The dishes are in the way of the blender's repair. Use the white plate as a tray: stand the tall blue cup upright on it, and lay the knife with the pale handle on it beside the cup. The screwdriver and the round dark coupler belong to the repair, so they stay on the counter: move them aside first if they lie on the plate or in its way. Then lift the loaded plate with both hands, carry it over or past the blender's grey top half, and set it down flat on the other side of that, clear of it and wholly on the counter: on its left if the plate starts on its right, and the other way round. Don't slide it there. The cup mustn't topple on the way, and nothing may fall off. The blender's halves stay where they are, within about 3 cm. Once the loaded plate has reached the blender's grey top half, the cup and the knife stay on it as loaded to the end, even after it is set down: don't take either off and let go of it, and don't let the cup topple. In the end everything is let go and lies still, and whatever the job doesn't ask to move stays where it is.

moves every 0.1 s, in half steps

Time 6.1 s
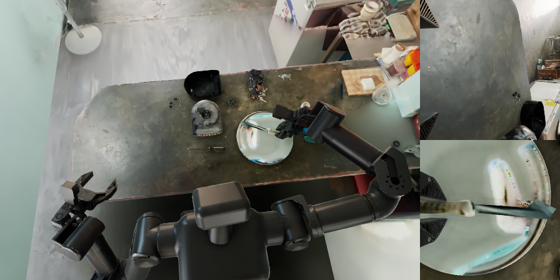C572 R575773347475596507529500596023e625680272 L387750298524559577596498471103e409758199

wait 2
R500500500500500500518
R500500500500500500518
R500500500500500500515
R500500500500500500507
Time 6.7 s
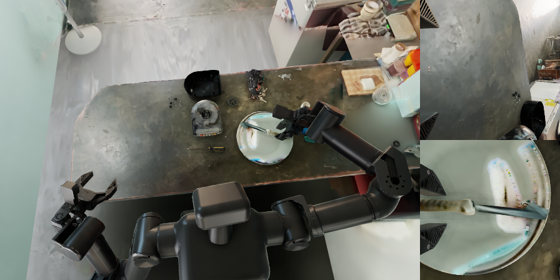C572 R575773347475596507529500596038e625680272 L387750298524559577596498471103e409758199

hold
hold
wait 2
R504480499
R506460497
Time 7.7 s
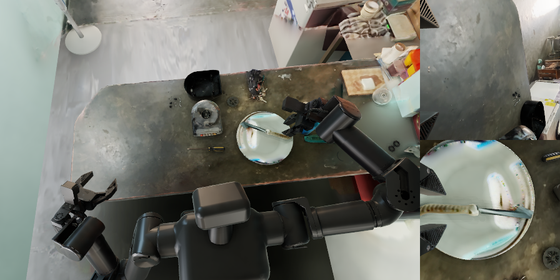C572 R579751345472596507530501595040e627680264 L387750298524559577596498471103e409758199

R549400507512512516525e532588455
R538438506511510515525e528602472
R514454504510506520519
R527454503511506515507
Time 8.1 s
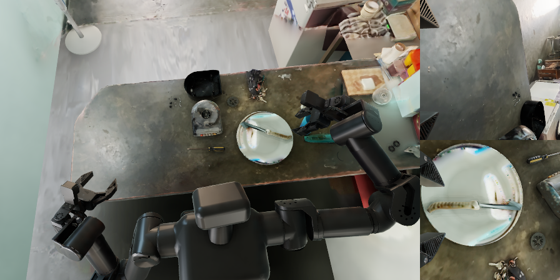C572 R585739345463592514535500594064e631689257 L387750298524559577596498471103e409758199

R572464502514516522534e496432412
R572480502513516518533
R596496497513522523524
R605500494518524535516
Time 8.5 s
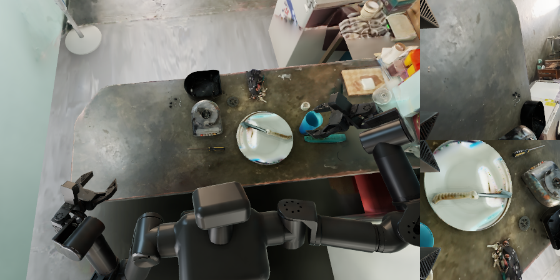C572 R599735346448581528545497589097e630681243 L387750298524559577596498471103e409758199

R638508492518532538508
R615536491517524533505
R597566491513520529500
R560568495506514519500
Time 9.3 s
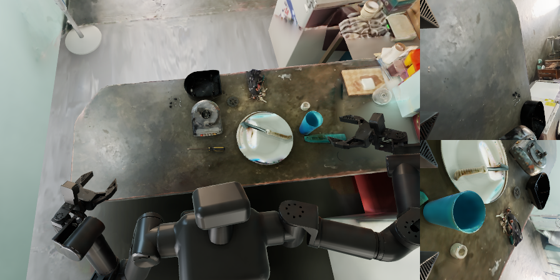C572 R623747344437562548561500580103e631687237 L387750298524559577596498471103e409758199

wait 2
R489510512
R481520520
R466534528
R454544533
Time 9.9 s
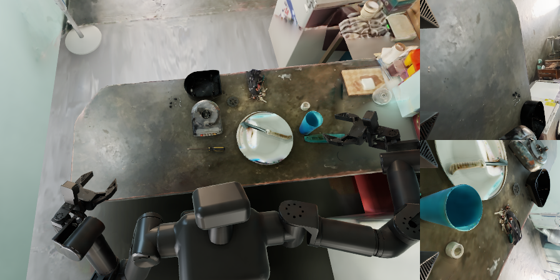C572 R619751349438561549561499579103e632689240 L387750298524559577596498471103e409758199

R450548531
R455546527
R459540523
R462536521
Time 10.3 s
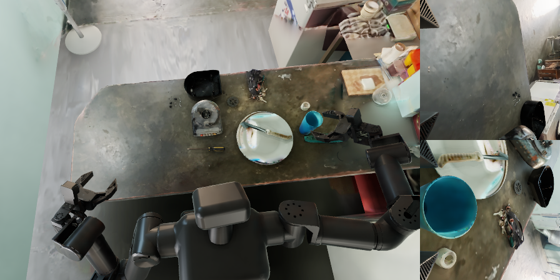C572 R610759356437561548561500579103e633692245 L387750298524559577596498471103e409758199

R472528514
R480522510
R490512504499500501460
R496506498499500501460
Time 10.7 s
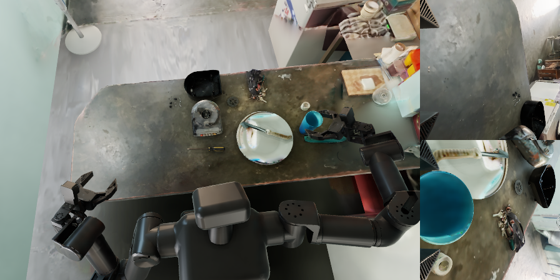C572 R607762358437561548561500579090e633694247 L387750298524559577596498471103e409758199

R500502497500500500460
R499502499500500500460
R500502497499500499460
R499502499500500500460
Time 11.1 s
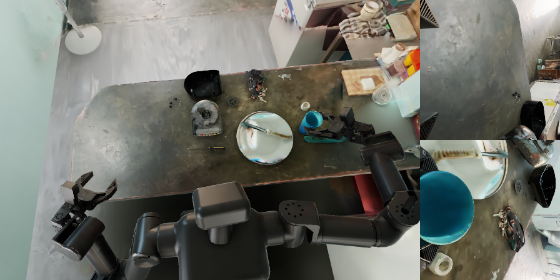C572 R607763358437561548561500579072e633694247 L387750298524559577596498471103e409758199

R500502500500500500460
hold
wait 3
R499480499
R499456499
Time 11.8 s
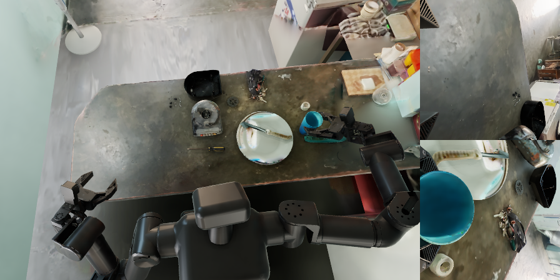C572 R607762357437562548561501579072e633693247 L387750298524559577596498471103e409758199

R478416493
R457392488
R419408476
R394438466
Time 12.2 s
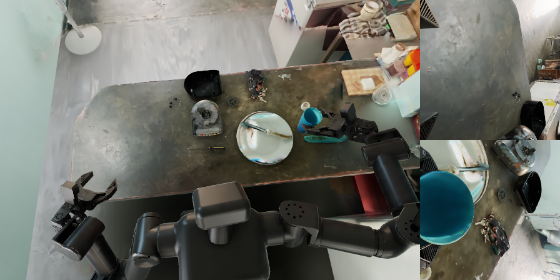C572 R596745353438561548562501578072e632686238 L387750298524559577596498471103e409758199

R378470454
R378486451
R374494449
R374496449e490474482
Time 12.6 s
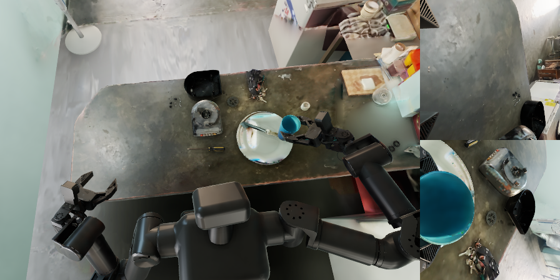C572 R571743344438561549562501578072e630682232 L387750298524559577596498471103e409758199

R386524454e496484498
R402558457
R436576471
R467576484
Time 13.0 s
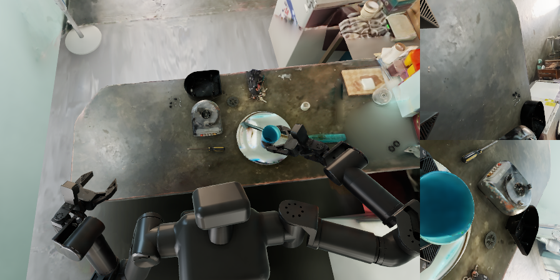C572 R555755338438561549561499579072e630682234 L387750298524559577596498471103e409758199

R489556494
R496536496
R499514501
hold
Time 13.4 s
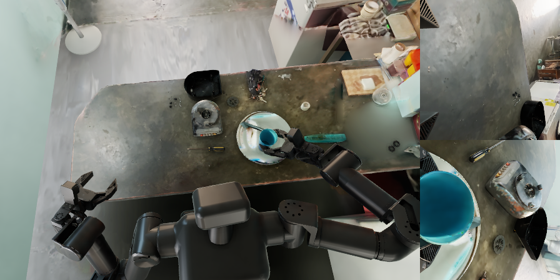C572 R555762337437561548561501579072e631684237 L387750298524559577596498471103e409758199

hold
hold
R499498501500500500532 L522504504504506504500
R500498500500500500532 L543506509509514510500
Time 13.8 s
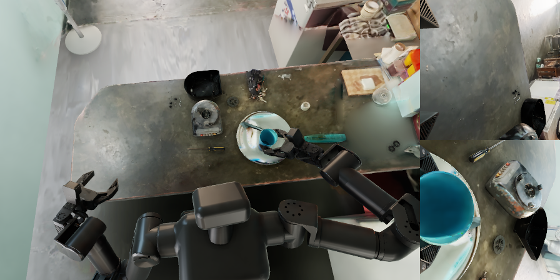C572 R554762337437561548561501579082e631684236 L389750299525558578595502468103e412759199

R512482492500500500528 L581514516516526515491
R522468483500500500514 L607518520523532520491
R547444469506496497500 L624524521526536520485e605506452
R565430455510494496500 L626526521524536521489e588484440
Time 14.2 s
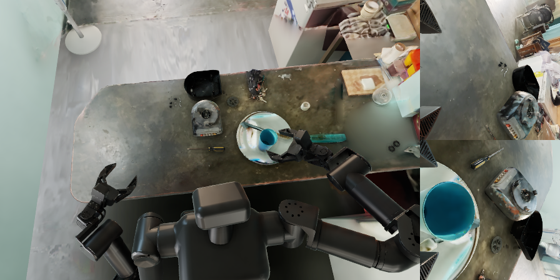C572 R561754332436561547559499581103e628679228 L411752304535549580582525449091e428763193

R574456463525486486488 L629530515522538521487
R568484468537474478488 L632528518522538521491
R556510476538472479480 L631528520524538521488e507460454
R549522486539474478486 L632526518524540521491e470458457
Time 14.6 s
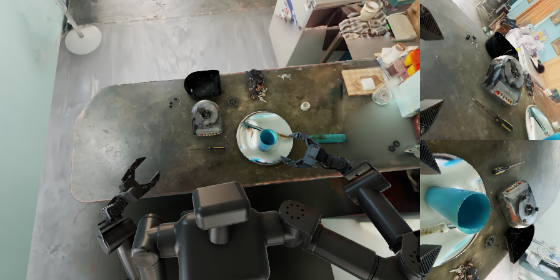C572 R573751325436558550539468586088e624678217 L436756310548541578559551437078e436758185

R539528489539472478482 L632534513519542524487
R536530492539470478487 L634528517521542524491
R536532495539470478482 L633522520526542523488e424500526
R534532496541472480487e517536522 L633518523526542523491e415510546
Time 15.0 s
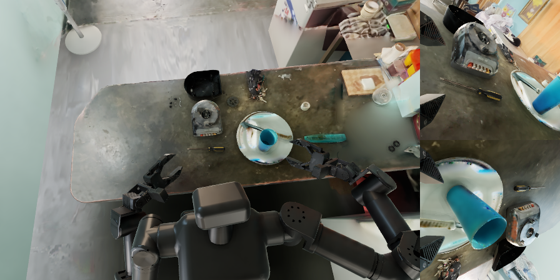C572 R580758323434554552511438578068e627686219 L462762314561538569529570435064e425757187

R534530496541472480482e517536525 L635522518524542527487
R534534493539470478487 L633514523527542524491
R536530498539470478482 L633512523527542524487
R535528500539470478487 L630512525528542526491
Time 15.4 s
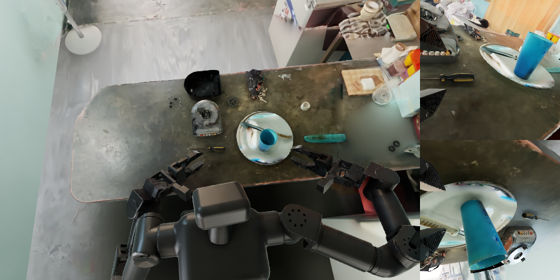C572 R586766320430550551483419556049e630694223 L489767318572540557497584445050e416764205

R534524502541472480483 L632510524530542524487
R532522503541474480488 L629510527530542524491
R524512506530480486488 L625508528527540524488
R512504508522486491493 L619506530529538523492
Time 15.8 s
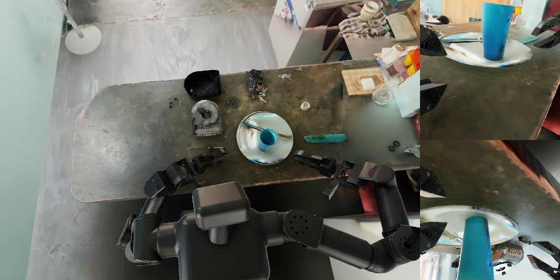C572 R592771319427547550464412531033e631702225 L514771322578545543467589467037e417771230

R505502506512494495500 L594500523523530517492
R501496504 L567498518516520512495
R500496503e501492501 L535496512508510506500
Re501490501 L514496504
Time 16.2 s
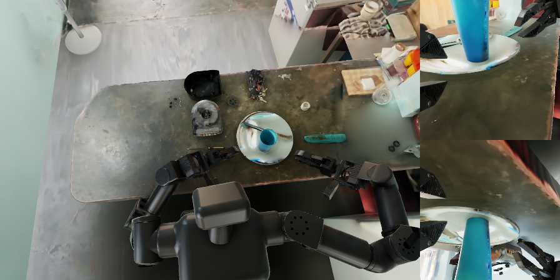C572 R593771319427547550462412527031e631702225 L525772325580547538458588480031e422773244

hold
hold
hold
hold
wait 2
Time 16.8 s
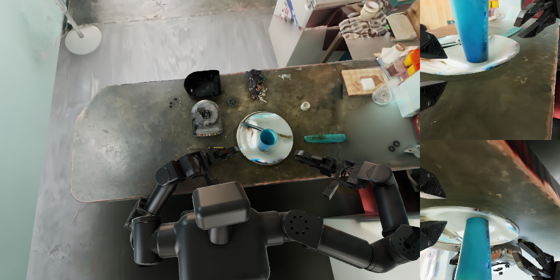C572 R593771319427547550462412527031e631702225 L525772325580547537458588480031e422773245

hold
R492506510 L510508508
R483512520 L519516515
R475520520 L527518518
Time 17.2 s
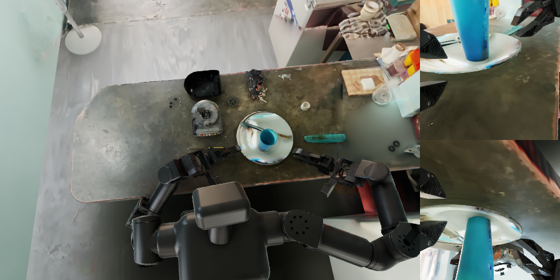C572 R591772322427546551462411527031e631702227 L528774327580547537457588480031e424773246

R474520518 L529518517
R475518514 L529514514
R477516513 L526512511
R478516512 L525510510e500496518
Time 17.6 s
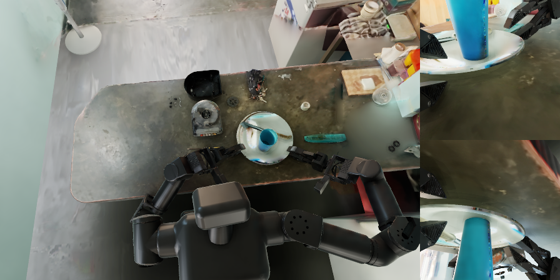C572 R586776326427547551462411527031e632703230 L533777330580547537458588480031e427774249

R478514512 L522510510e496494520
R487508506500500500469 L510508508501500501470
R496504501500500500469 L501504504500500500470
R501502499499500499479 L499500501500500500479
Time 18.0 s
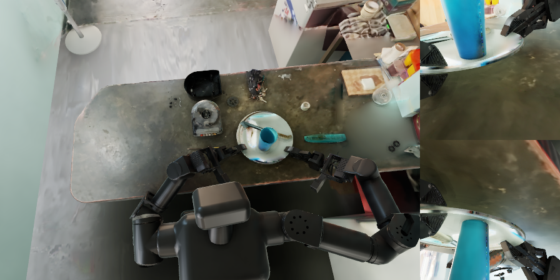C572 R584777327427546551462411527009e632703231 L536778331580547537458589480009e427773251

R501502499499500499493 L500502500500500500493
R501502499500500500492 L500502500500500500492
R501502499500500500492 L499502499500500500492
hold
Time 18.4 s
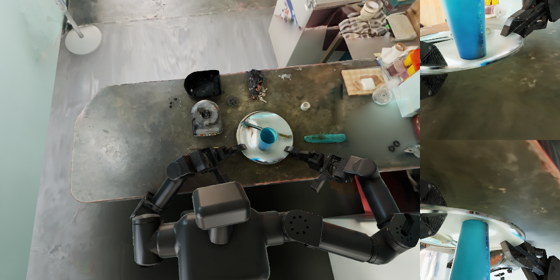C572 R584777327427546551462411527009e632703231 L536778331580546537458589480009e427773251

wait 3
R500488500 L500488500
R500472500 L500474500
R500444503 L499446501
R498422507503498500492 L496422504503496500492
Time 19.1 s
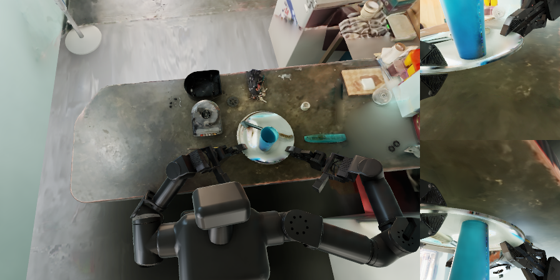C572 R583771326427548549461412529009e632702229 L535772330580547537457588479009e427773253

R485402511504496502492 L484402503504494499492e494490529
R474392510504496502492 L473392500503494497492e487486536
R453396507504494499493e496464490 L451396496504494499492
R436406507504494499493e497462494 L435404494503492500492
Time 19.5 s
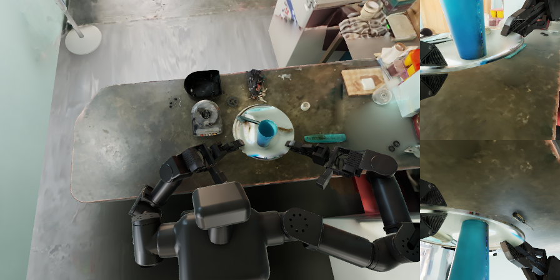C572 R576751327425548547461412527008e631698227 L528753329578547540459588477009e425771257

R416430503503492500493 L415426493503492500492
R405446502503492500493 L404444489504492499492
R395468500503492500493 L394466487501492499492
R391482498503492500493 L390480489501492499492
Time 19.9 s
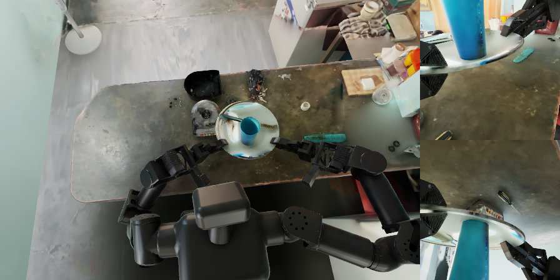C572 R556742327423547543460412524008e631695228 L508743326577546545460589476009e414768252

R390492497500492500493 L389492487501492501492
R390496497500492500493e508492541 L387498486501492501492
R388498495500492500493e507494553 L387500486501492501492
R388500495500492500493 L388502483501492501492
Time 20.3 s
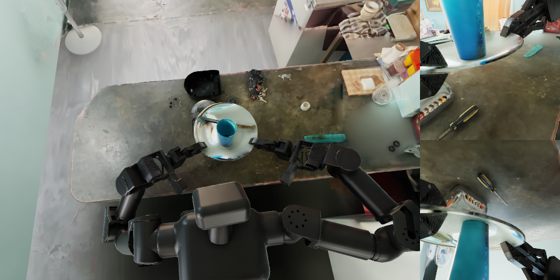C572 R534741326421547539458412522008e632695237 L486742323574546548461589475009e402763237

R387500494501492499493 L388504483500492500492
R389500493503492500493 L388504483500492500492
R390498491501492501492 L389502481500492500492e481474428
R390498491500492500492 L388502480500490500492e486476437
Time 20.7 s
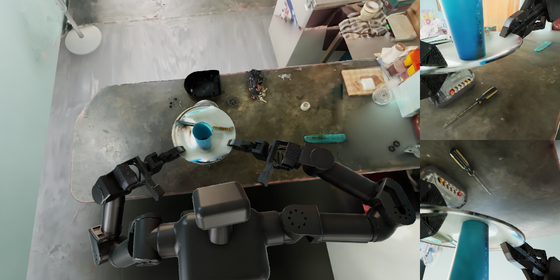C572 R511742325419547535457412520009e632700254 L464742319572546552462589474009e397758223

R387498491500494500492 L388502480499490501492
R387496491501494501492 L388502480499490501492
R389496490501492501492 L388502480500492500492
R387496488501492501492 L388502480500492500492
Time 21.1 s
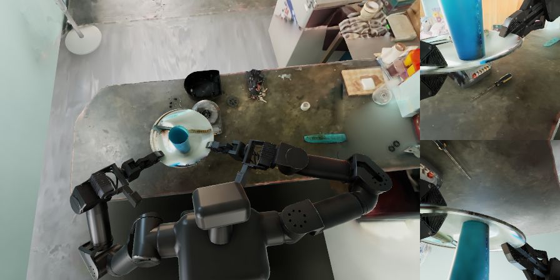C572 R489743323418548531456412518009e624709278 L442743315569546555463589471009e395755214

R389504490503492503492e423578609 L388510480500490500492
R389514490503492503492e413588595 L389518481500490500492
R397538490497492503492 L398540482500490500492
R406554491497492503492 L405556484500490500492
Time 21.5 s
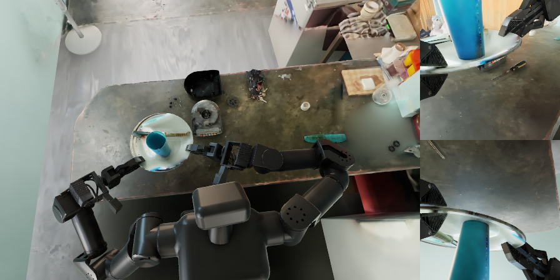C572 R470747322416547528455412514009e610721295 L423747311567546558464589470009e395753211

R427578493499494501492 L426580486499490499492
R442592496499494501492 L441594488499490499492
R466596498e469554496 L465598494499492499492
R482590500499496501493e482550483 L479590497499494499492
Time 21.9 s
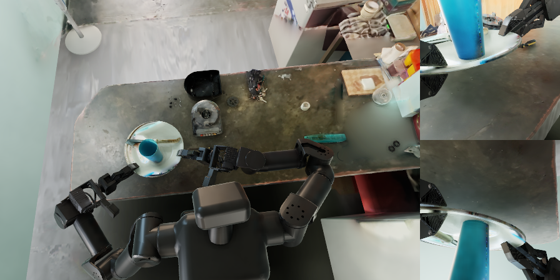C572 R458767321415547523455412512009e599732299 L412767308564546561466589468009e400757211

R493572501 L490572501
R499556501 L494556503500496500492
R500538503 L496538504
R500528503 L496528504
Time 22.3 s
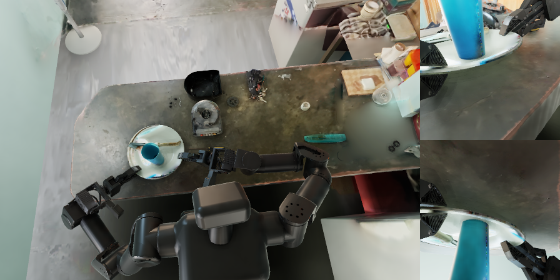C572 R457777321414546522455411512008e598737297 L411778308563546562466589468009e404761214

R500514503 L496514504
R501508501 L497508503
R501506501 L499506501
R501506501 L497506500
R503506500 L497504500
R501504501 L497504500
R501504501 L499504501
R501504501 L499504501
R501504501499500499520 L497504500499498499520
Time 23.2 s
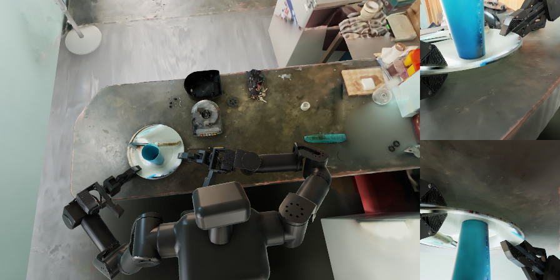C572 R457778321414546522455411512010e598737297 L411779308563546562467589468010e404762214

R503504500499500499520 L499504499499498499520
R500500500501500499516 L500500500500498500517
R497494500501500501507 L500500500500500500507
hold
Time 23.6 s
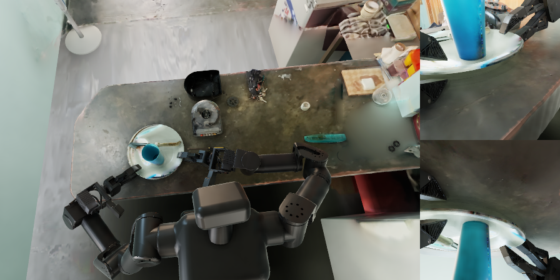C572 R457779321415547522455412513026e598737297 L411778308563546563467589468026e404762214

hold
hold
hold
R517490495 L488494487
R533480489 L474486475
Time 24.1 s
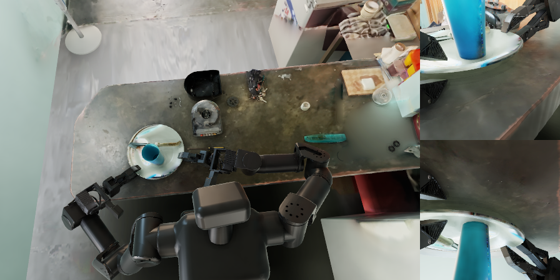C572 R459778320415547522455412513028e600736296 L409778307563546563467589467027e403760213

R547462490 L462468464
R553450487 L458452460
R547420493 L464424463
R536396492 L470402470
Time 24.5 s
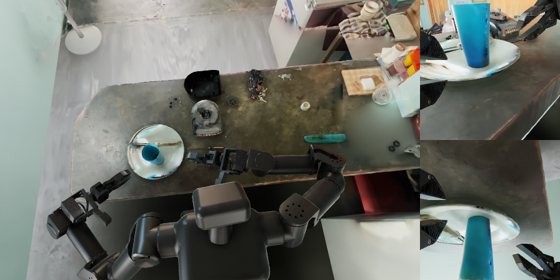C572 R469767317415548521454412515028e609730291 L402766300563546563468589467028e396752206

R523404498505500503500e526474487 L481418479
R515430502507500502500e516486488 L488444484
R506466500 L495470491
R500484500 L500486497
